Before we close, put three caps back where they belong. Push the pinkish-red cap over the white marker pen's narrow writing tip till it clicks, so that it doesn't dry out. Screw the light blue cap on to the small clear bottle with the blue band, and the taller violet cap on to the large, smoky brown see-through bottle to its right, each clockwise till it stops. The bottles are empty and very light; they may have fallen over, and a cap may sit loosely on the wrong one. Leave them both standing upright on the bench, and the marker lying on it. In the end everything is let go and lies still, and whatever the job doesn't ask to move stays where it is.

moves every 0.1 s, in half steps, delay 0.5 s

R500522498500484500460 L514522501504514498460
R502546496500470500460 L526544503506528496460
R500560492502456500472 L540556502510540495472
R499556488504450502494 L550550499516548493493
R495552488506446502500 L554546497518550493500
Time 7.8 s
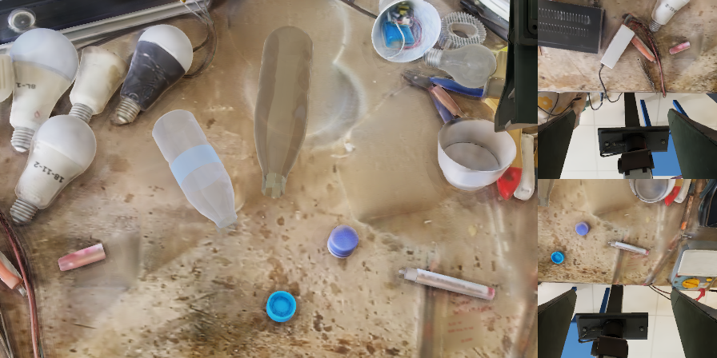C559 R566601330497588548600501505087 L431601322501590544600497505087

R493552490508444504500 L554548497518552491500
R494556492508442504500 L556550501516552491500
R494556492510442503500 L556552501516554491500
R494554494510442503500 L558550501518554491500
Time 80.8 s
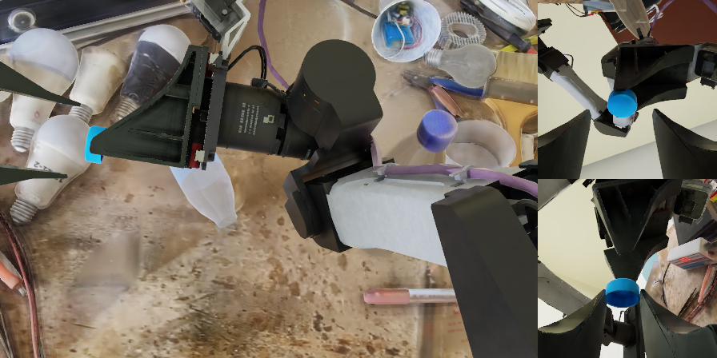C559 R476622332401491506496586551030 L471625333592538510512448585058

L524494495
L520492495494500496500
L514494497494502496500
L512496497496502496500
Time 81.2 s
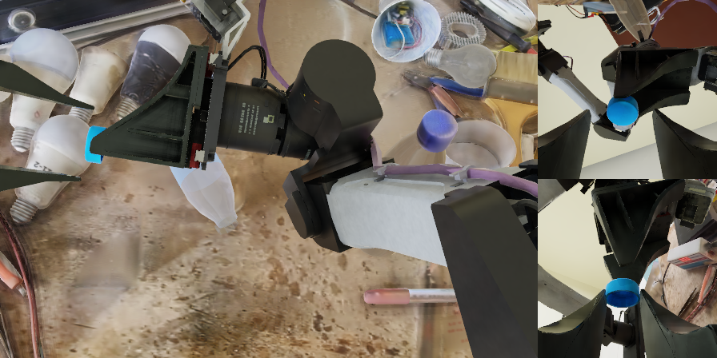C559 R476622332401491506496586551030 L474626333592538510512449585058

L510496497
L510496497
L510496497
L508498498
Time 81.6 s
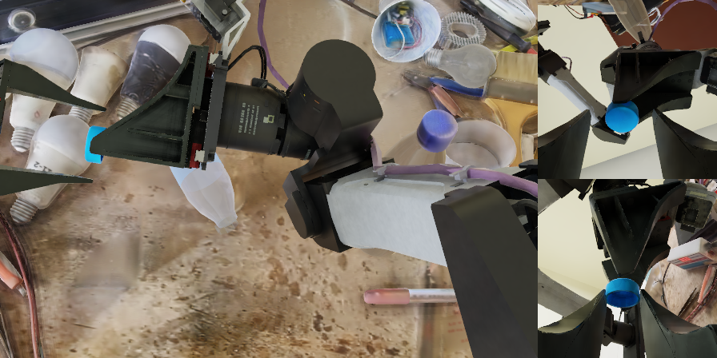C559 R476622332401491506496586551030 L475625333592538510511450586058

L504498500
hold
hold
hold
L500502500500500500460
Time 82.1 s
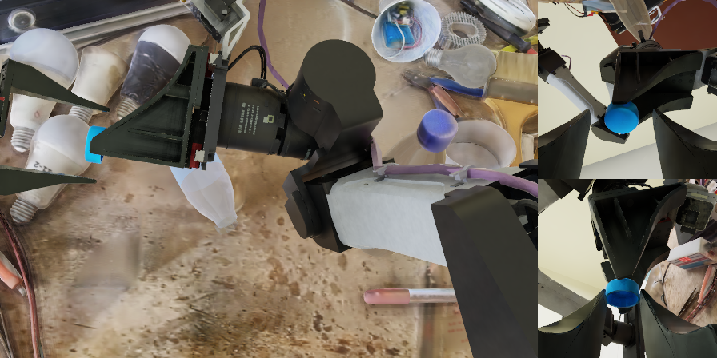C559 R476622332401491506496586551030 L476625332592538509512450586058

L500502500500500500460
L500502500500500500460
L500502500498500500470
L500502500498500500470
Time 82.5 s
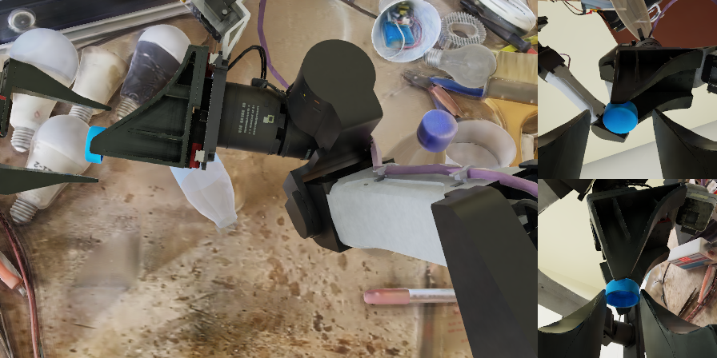C559 R476622332401491506496586551030 L476625332592537510511450586058

L500502500500500500470
hold
hold
hold
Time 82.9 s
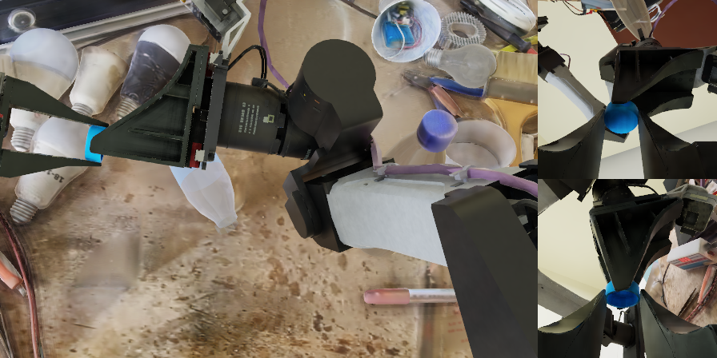C559 R476621332401491506496586551030 L476625332592537509512450586030

hold
R500500500500500500529
R500500500500500500529
R500500500500500500524
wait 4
R528502498
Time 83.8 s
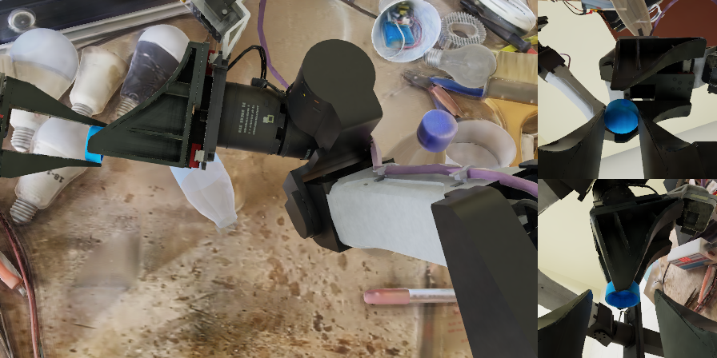C559 R476621332401491506496586551058 L476625332592537509512450586030

R556504497
R568512500500514496529
R574520506495526490529
R557520511501536484517 L498502500499492510490
R541518522509542479500 L496502500499484522490
R534524530517546473500 L496496496496476532490
R534530536520548467500 L494492494494472540490
